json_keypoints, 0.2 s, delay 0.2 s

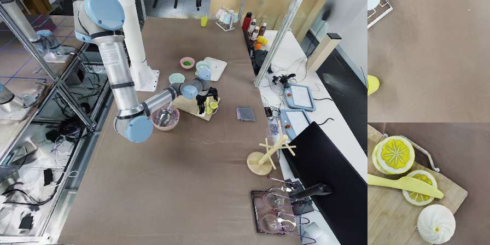R 488 -370 83, 0 0 -100, 17 -99 0, 80. L 469 805 271, 11 4 -99, -20 -98 -6, 88. Camera 408 -1129 1009, -2 57 -82, 100 5 1
{"right": {"points": [488.2, -370.0, 203.4, 479.5, -321.1, 83.2, 496.4, -419.8, 83.5]}, "left": {"points": [456.0, 800.8, 390.1, 458.4, 752.4, 267.8, 479.8, 857.7, 274.0]}}

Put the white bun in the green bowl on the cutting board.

{"right": {"points": [492.2, -370.7, 200.2, 483.6, -321.8, 80.1, 500.4, -420.6, 80.4]}}
